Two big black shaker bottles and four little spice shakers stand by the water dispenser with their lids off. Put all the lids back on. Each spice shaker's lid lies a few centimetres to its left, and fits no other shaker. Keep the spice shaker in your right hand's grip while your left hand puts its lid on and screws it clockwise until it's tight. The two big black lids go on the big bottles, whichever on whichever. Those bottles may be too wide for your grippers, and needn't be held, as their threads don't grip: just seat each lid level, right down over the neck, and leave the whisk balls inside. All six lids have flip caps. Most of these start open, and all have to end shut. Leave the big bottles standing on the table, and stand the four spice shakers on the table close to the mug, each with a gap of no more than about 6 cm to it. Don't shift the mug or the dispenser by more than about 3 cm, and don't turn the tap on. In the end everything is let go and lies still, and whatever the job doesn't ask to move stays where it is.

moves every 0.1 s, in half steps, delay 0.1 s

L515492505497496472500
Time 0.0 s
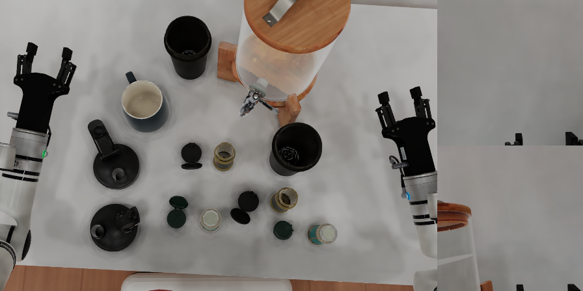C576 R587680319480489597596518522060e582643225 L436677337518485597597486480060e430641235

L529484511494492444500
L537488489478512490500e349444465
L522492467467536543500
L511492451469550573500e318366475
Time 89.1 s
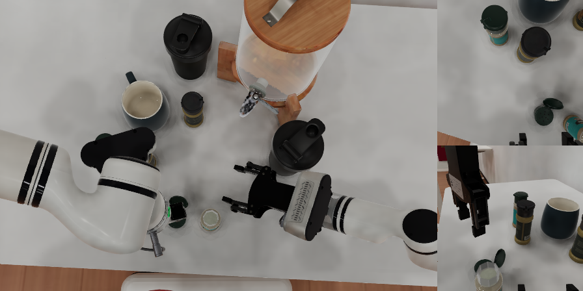C576 R518702274422557527532498595056e611622222 L484694263500600500596500529050e436590275

R576508374 L501504494
R546506420496504499500 Le493516497
R517504470494504501500 Le493516497
L498504498
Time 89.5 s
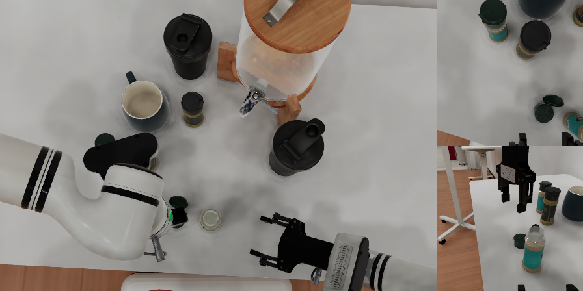C576 R527703258423557527532499595056e615619206 L485694262500600500596500528050e437592275

hold
hold
hold
hold
hold
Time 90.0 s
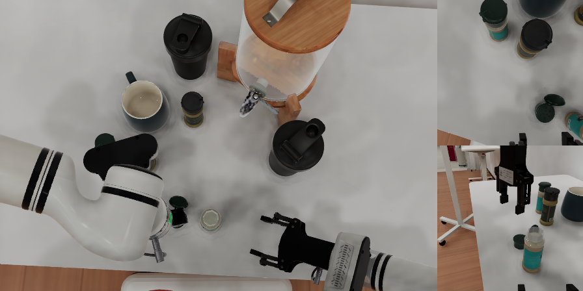C576 R527703258422557527532499595056e615620206 L484694262500600500596500528050e436593274

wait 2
R477510506
R456520514
R429526525
R416530532
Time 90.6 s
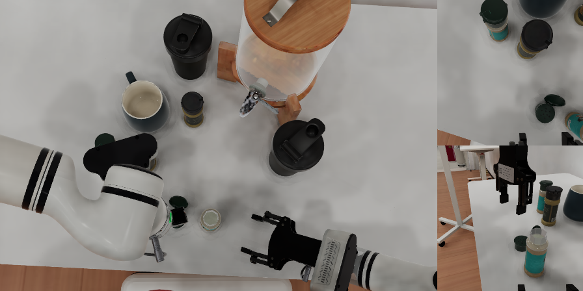C576 R520707261423558527533500594056e612624210 L484694262500600500596500528050e436593274

R418526530
R428522528
R447518520
R456510514
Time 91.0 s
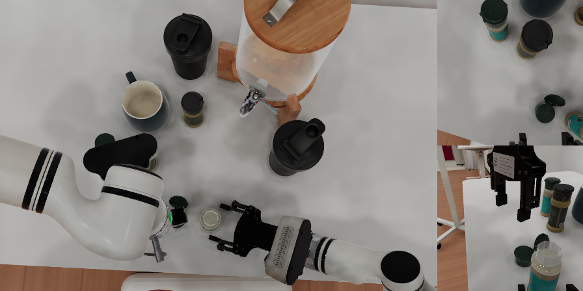C576 R507712266423557527533500594056e605631218 L484694262500600500596500528050e436593274

R477506506
R491500504
hold
hold
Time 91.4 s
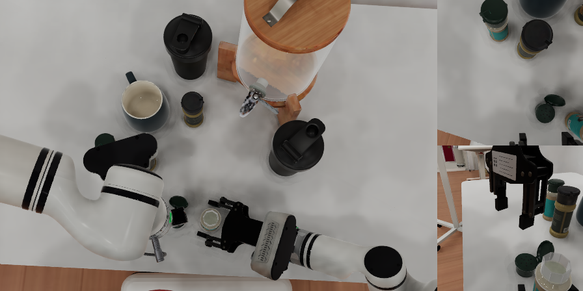C576 R504713267422557527533500595056e603633221 L484694262500600500596500528050e436593274

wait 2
R500500500500500498460
R502500500500500498460
R502500502502500500460
R502502502502500500464
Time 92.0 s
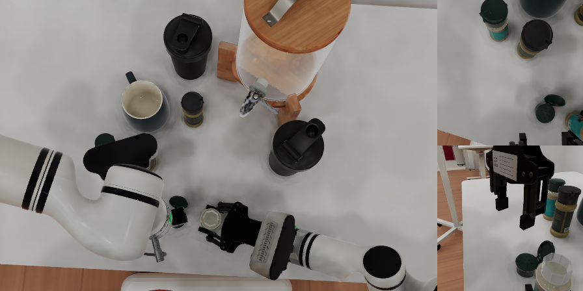C576 R504713267423558527532499595037e603633221 L484694262500600500596500528050e436593274

R497502496498500500464
R500500498500500500464
R500498498
R500496500
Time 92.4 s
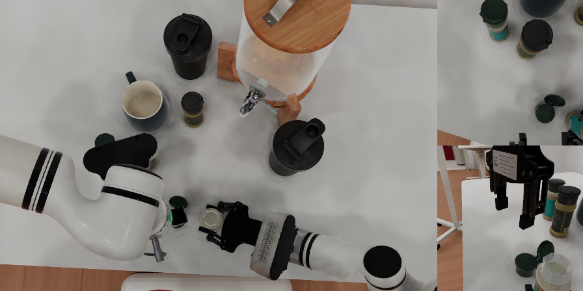C576 R504713266423557527533499595037e604632222 L484694262500600500596500528050e437593274

R507468503 L507520507
R514442508500502500490 L514542512
R532418518502506498490 L521566514e519562490
R549406523502510498490 L527582515e521574484
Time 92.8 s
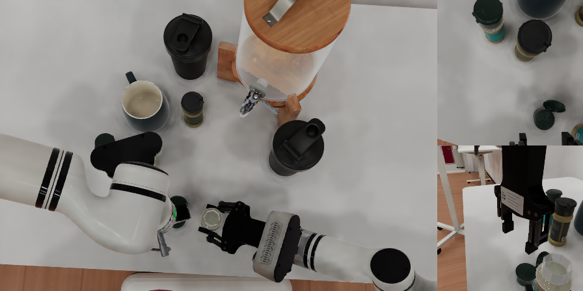C576 R505702266423557528535501594037e609624226 L487702266500600501596500528050e439598274

R556400526504510497490 L520578507
R557404524501512496490 L514566497
R536444516502506498490 L507550497
R518486511 L506538497e500544480
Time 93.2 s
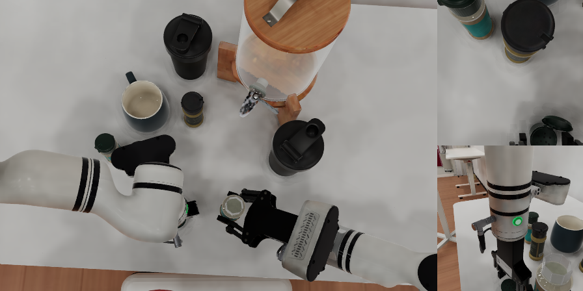C576 R514684270425557534540499591037e618610230 L489716267500600500596500528050e441609271

R505502503 L504520497e495532485
L499508492
hold
hold
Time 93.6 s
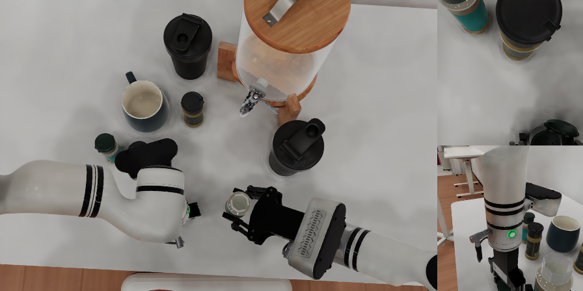C576 R514684271425557534540499591037e619608230 L490718267500600500596500528050e441613269

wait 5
L500500500498500500460
L500500500500500500460
L500500502500500500462
L500500500500500500465
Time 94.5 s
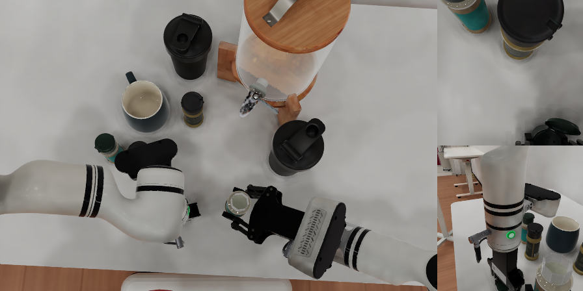C576 R514684271425557534540499591037e619608230 L489718267500600500596500528036e441613269

L500500500500498500465
L500500502500500500465
L500496502
L500492500
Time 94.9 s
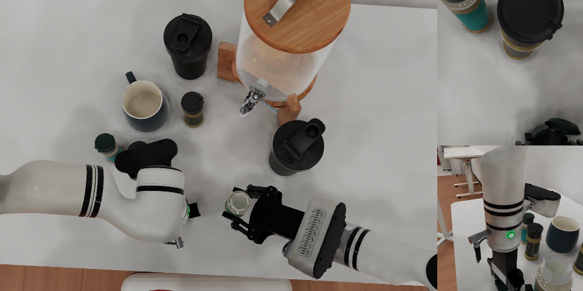C576 R514684271425557534540499591037e619608230 L490718267500600499596500528036e441612269

L505462503
L510434508e496474511
L518408519e503456518
L518398521
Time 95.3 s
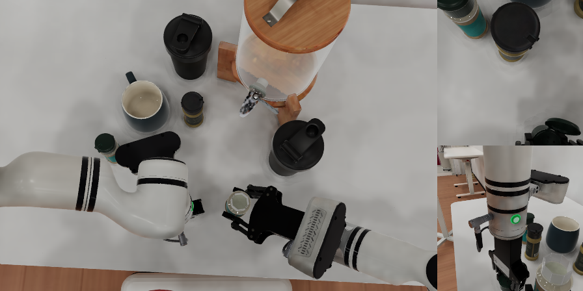C576 R514684271425557534540499591037e619608230 L492706268500600499596500529036e442607271

L525390524
L523390524
L525390524500498502490
L525390524
